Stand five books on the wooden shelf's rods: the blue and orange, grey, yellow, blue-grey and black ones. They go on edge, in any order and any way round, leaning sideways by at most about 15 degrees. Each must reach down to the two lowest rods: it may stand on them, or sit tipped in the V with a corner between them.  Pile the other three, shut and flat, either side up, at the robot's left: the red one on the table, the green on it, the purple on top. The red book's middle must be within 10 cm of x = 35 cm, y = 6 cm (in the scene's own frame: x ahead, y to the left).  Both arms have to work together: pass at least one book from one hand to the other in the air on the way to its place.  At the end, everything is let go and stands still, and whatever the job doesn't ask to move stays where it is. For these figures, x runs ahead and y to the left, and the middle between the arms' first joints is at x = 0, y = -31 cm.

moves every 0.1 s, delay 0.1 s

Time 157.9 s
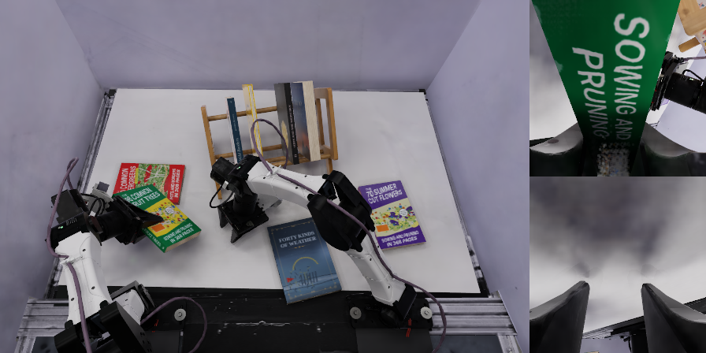C560 R474735344485598487557497418050 L430708344544564563549424543020

R491494500499501505500 L482495534511491496490
R494502499 L483496536511489495490
R496504500 L483495539512488494490
R498505500 L481496543513486494490
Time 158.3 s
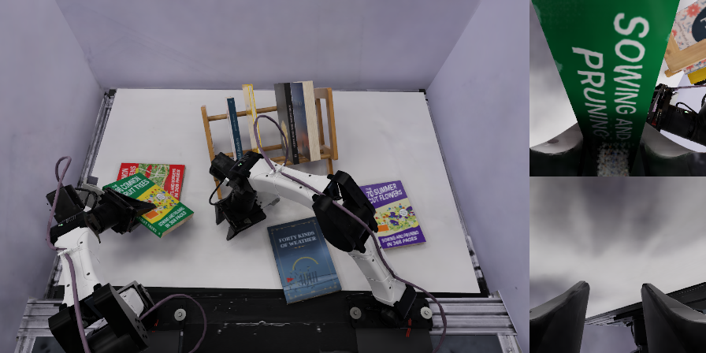C560 R472732343481597485556498417050 L424710354538559571541420544020

R499505501 L480496548513484493490
R500506501 L479494551515481494490
R501506500 L481490546514483496490
R502506499 L482489545515482496490
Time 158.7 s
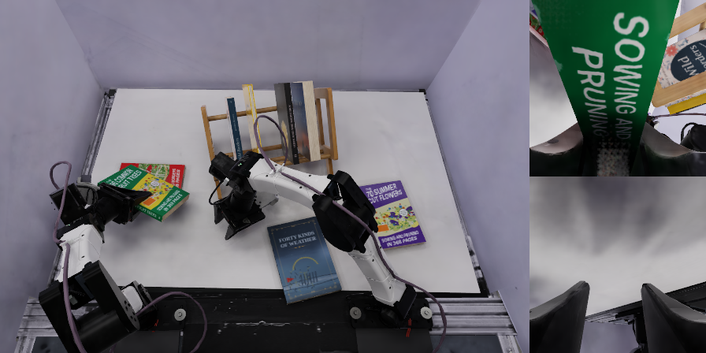C560 R471732344480597486556500417050 L420715364531551580526415545020

R503506499 L482487544516480496490
R503506498 L484489541516479496490
R503506498 L486490536515479496490
R503505498 L486488530516479497490
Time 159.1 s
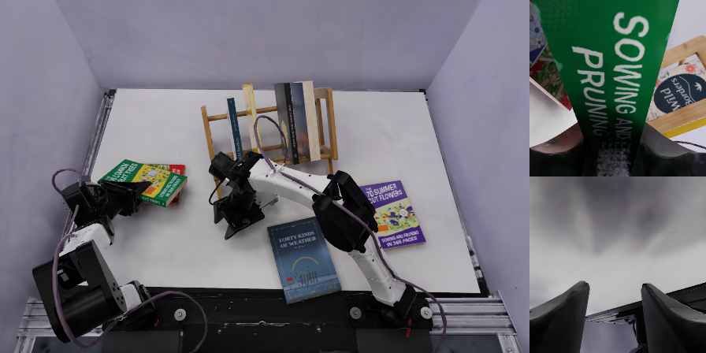C560 R471732344480597486556500417050 L418718373522546586513411544020

R502504499 L485486527517480498490
R502503500 L486488521516482499490
R501503500 L487489518515484500490
R501503500 L488491516514488502490
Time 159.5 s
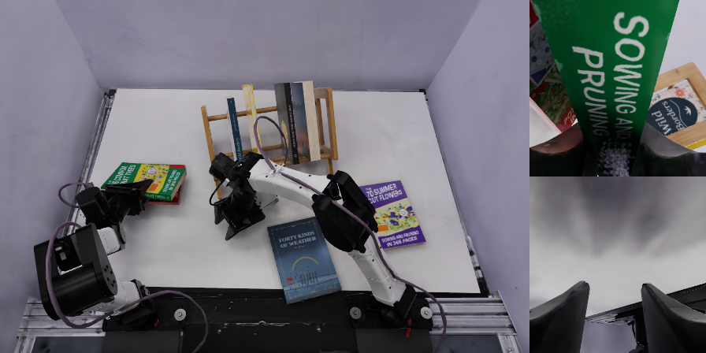C560 R471732344480597486556499417050 L417723376511542590502409542020

R501503500 L489492515514491504490
R501503500 L489493514513494505490
R501503500 L491496511511495504490
R501502500 L492499508509496504490
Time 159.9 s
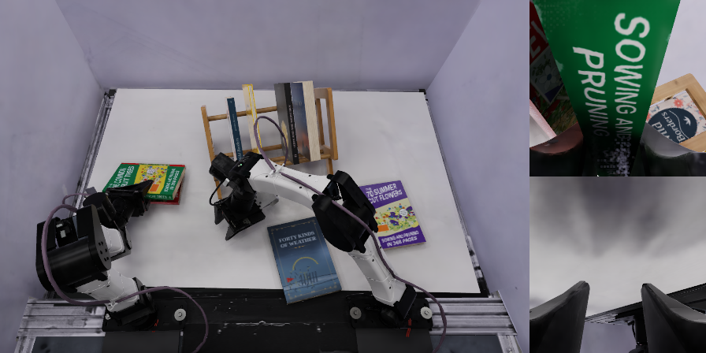C560 R471733344480597486556499417050 L416726378507537593501407537020

R501502500 L494503506507496503490
L495502505505496502490
L496500503504496501490
L496499502496496501514
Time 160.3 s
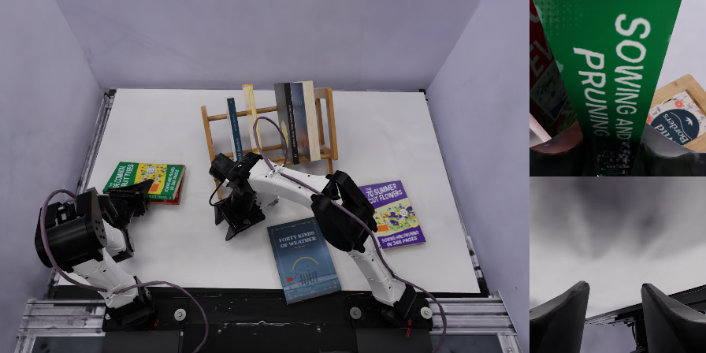C560 R472733343481597486556499417050 L415728379507532595503405532020

L496500501489496501500
L496500501483496502525
L495499503480497503514
L495504497480497503513
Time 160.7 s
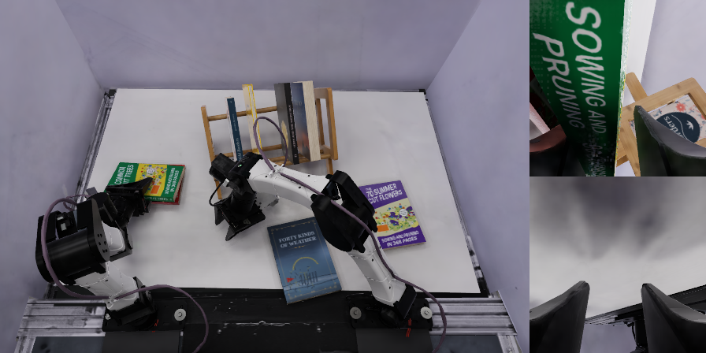C560 R472733343481597486556499417050 L416725379506540591502408540044

L494512487480497503505
L495515479481497503500
L495512478484498503500
L494506480488498504500
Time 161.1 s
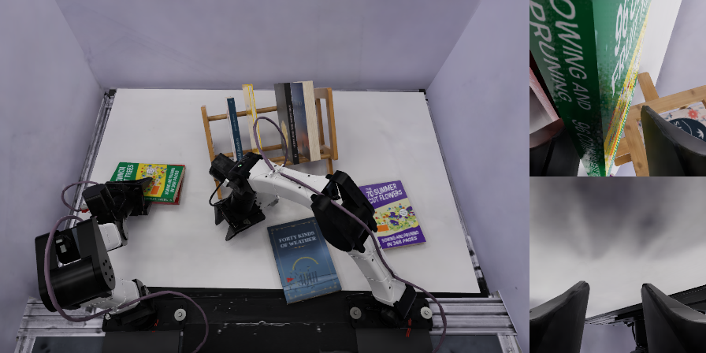C560 R472733343481597486556499417050 L416729375507555583502417555048

L492503482491498504500
L492500480494498504500
L493499479496498504500
L495499481498499504500
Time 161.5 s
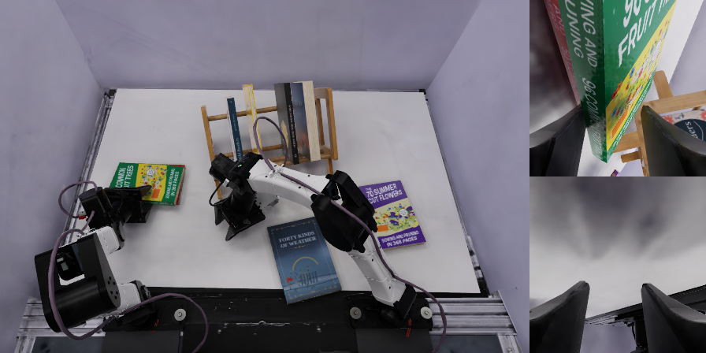C560 R472733343481597486556499417050 L415728369504560580502420560049

L498498484498500503500
L499497487497500502500
L500495490
L499495490497500501500
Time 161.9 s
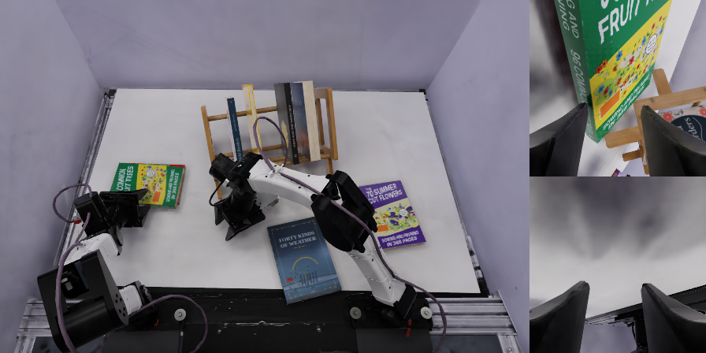C560 R472733343481597486556499417050 L414726366503559581503419559049

L499497490496500501500
L498496491496500501500
L498494492497500502500
L498494495498500502500
